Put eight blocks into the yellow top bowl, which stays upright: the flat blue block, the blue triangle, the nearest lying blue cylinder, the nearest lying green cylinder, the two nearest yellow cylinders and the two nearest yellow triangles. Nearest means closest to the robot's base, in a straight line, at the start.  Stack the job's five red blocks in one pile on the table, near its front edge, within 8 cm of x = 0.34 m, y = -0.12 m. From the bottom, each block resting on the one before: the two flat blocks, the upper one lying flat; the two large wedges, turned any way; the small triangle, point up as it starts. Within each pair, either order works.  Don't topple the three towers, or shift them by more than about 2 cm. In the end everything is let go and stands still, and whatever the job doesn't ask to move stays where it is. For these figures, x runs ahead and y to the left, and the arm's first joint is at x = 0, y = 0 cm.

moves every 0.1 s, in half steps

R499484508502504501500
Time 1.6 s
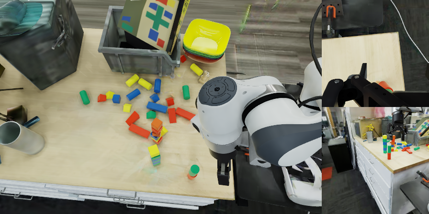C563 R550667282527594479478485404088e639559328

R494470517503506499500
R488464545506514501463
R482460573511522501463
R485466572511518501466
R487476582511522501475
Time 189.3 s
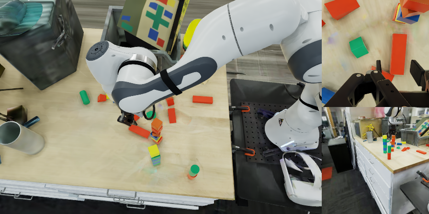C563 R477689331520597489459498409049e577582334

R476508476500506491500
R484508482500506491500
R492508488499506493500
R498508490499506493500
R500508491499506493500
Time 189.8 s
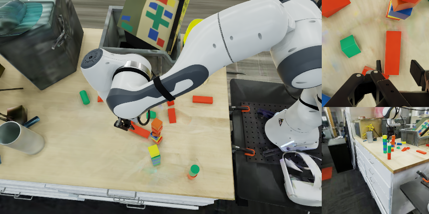C563 R475692328522597489458499409049e573585333

R500508491499506493500
R499510488501506494500
R498504490500504496500
R497500492500504496500
R496494494
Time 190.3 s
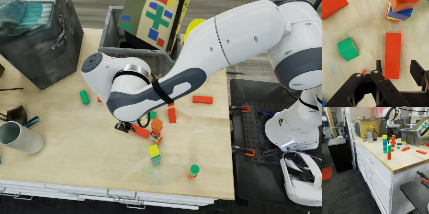C563 R475695327523597488458499409049e572587333

R495492496
R495492496
R495492496
R495492496
R497494497
R500494500
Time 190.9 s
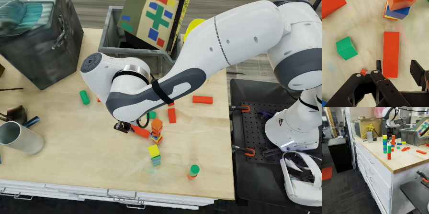C563 R474695327523597488457499410049e572587333

R500496500
R502494501
R502494501
R502494501
R502494501
R502494501
R502494501
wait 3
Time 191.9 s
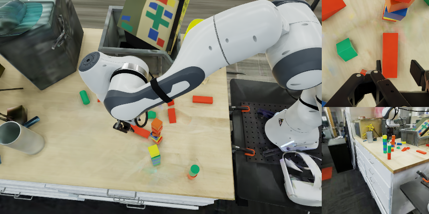C563 R474694327524596487456499410049e572587333

hold
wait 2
R504516500
R508530497
R512542497
R512548497
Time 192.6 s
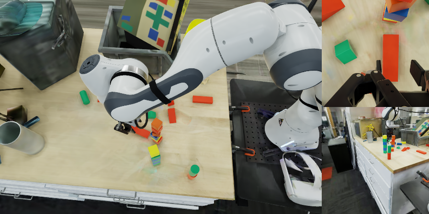C563 R475697326526596487456500410049e571589334

R512544499
R510538498
R510530498
R509526500
R509524500
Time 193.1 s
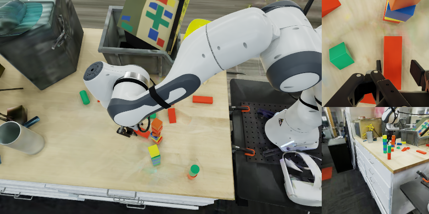C563 R477703325526596487456500410049e569590334

R509520500
R509520500
R509520500
R506516501
R506512501
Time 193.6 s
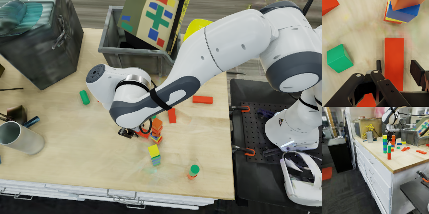C563 R477705325526596487456500410049e569590333

R504510502
R504508502
R504506502
R504506502
R504506502
R504506502
R504506502
R506506501
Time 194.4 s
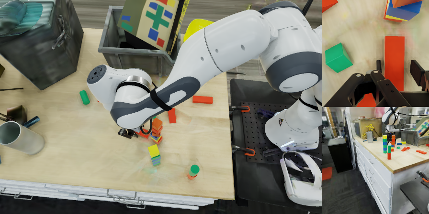C563 R477706325525596487456499410049e569590333

R506500501
R506496501
R505492502
R505490502
R505490502
R505490502
R505492502
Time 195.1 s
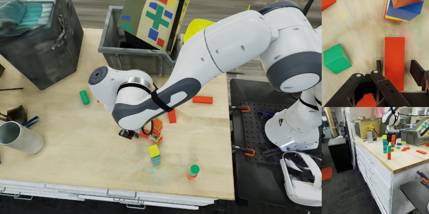C563 R477707325524596487456499410049e569590333

R505494502
R505496504502500501460
R503498503502500501460
R502500505502502501460
R502500505500502500464
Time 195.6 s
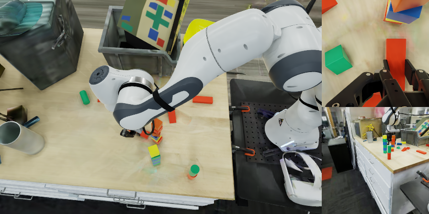C563 R478706325524596487456499410029e570589333

R500500504500502500472
R500500504500500500472
R500500504500500500472
R500500504
R500500504
R500500504
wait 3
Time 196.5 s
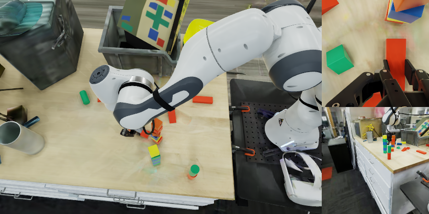C563 R478706325524596488456499410029e571589333

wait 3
R496482498
R492462499
R486430498
R480402500
R478372501
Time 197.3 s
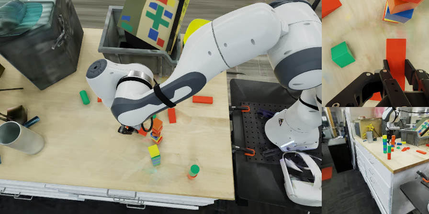C563 R476698326522597488456499410029e572586333

R472354503500498496490
R479346512500494496490
R485344524502492496490
R511388543502488496490
R534428560502488496490
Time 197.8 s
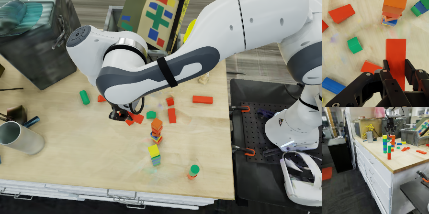C563 R474671328522597489460499408029e577581334

R553466568500488496490
R570498569500488496490
R583518564500488496490
R587528560501486498490
R567524541500490500490
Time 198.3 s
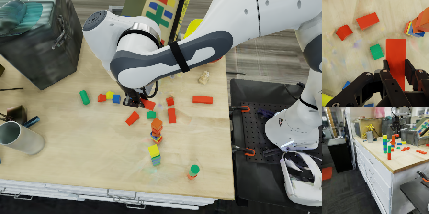C563 R485671340525596490466499406028e584575336

R571522537500490500490
R576520537502488501490
R584522543502486501490
R567516535501490503490
R570514534501490503490
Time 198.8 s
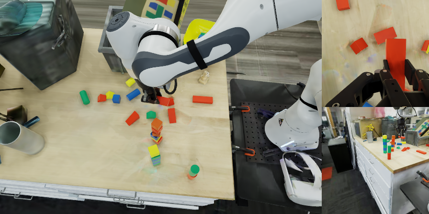C563 R498676346526596492472499404028e593570337

R575514534501488503490
R585516536501486503490
R567512531501490503490
R572510531501490503490
R574510531501490503490
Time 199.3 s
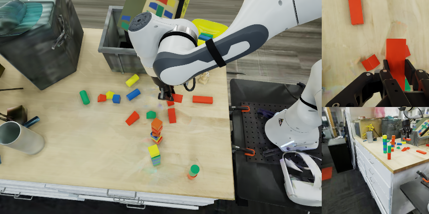C563 R512679351527596493478499403028e602565337

R584514534503488503490
R566510528503490503490
R568510529503490503490
R572510531503490503490
R581514535501488503490
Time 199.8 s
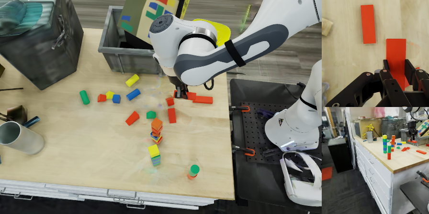C563 R524683355528596494483499402028e610562337

R563510531501490503490
R563514531503492503490
R563520531503492503490
R563522531503492503490
R558532531503492503490
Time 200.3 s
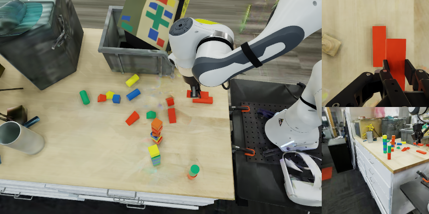C563 R538688359528596495487499401028e618560337

R550534530503492503490
R540534527503492503490
R522532523503494503490
R508528521503496503490
R498524519
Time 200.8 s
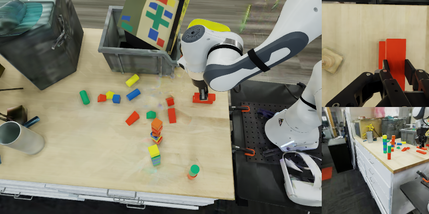C563 R547696361527596496491498400028e621560337

R494520519
R489516519
R486518520
R486518522
R484522521
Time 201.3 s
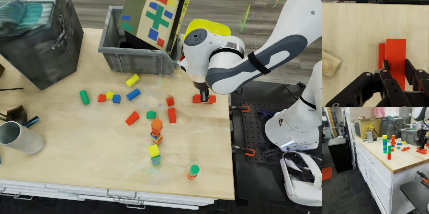C563 R548699361527596496491498400028e620560337

R484522521
R484516521
R484510521
R484506521
R484502521
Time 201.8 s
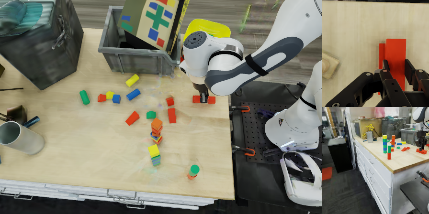C563 R548701361527596496491499400028e618560337

R484502521
R484502521
R484502521
R484502521
R485502519
R485500513
R486500507
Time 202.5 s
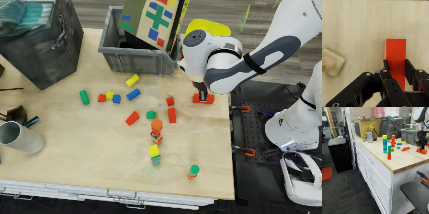C563 R547702363526596497491499400028e617560338

R491500500
R495500498
R495498496
R495498496
R495496496
R495496496
R497498497
R497498497
R498498495
R497498497
R497498497
R497496497
R497496497
R497496497
R497500497
R498506495
R498506495
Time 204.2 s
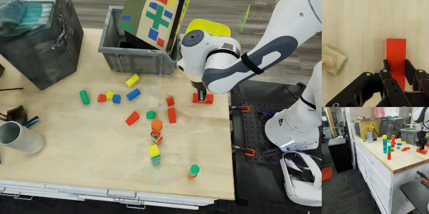C563 R547702364526596497492500400028e616561338

R497504497
R497502497500500500520
R497500497500500500520
R497500497500500500520
R497500497500500500513
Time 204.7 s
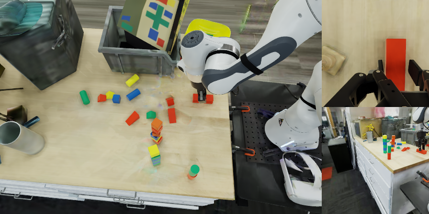C563 R547703364527596497492500400046e616561338

R497500497
R497500497
R497500497
R497500497
hold
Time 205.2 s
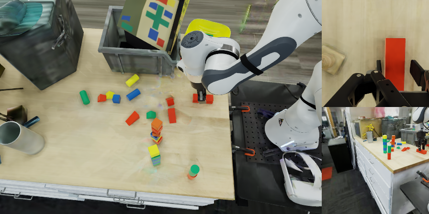C563 R546703363527596498492500400049e615561338

hold
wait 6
R500480500
R500460500
R491430496499498502500
R484404491497494501500
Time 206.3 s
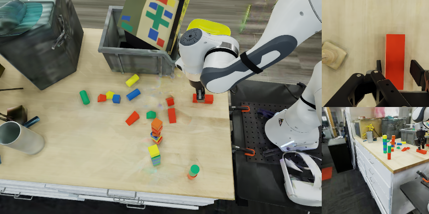C563 R544699364526596498492500400049e616560338

R463406481496488505500
R444418472495480506500
R433436465492476507500
R451460467492482503500
R446474464490480502500
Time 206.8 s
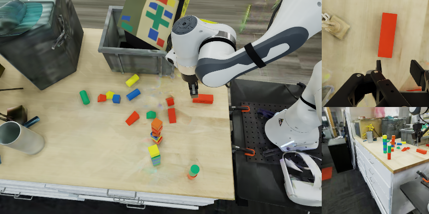C563 R533687361521598500502500400049e619560336

R437484465490478502500
R421490462489472504500
R434494466490478502500
R428496465489476504500
R424498465491474505500
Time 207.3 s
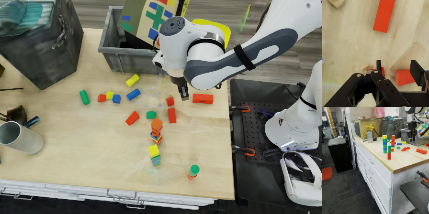C563 R523685357517598500515497401049e614561336

R411498464490468507500
R401498462491466509500
R396500459491466509500
R397502462491466509500
R397504462493466510500
